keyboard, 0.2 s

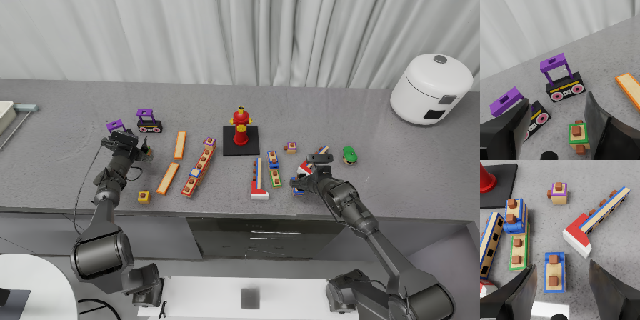R 221 766 442, -12 73 67, 99 9 8, 54. L -348 738 573, 0 34 94, 90 42 -15, 58. Camera 870, 0 83 55, 100 0 0

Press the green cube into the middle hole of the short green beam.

R> a9 f10 s3 k1 z2 L> a5 f29 s17 k1 l8 x1
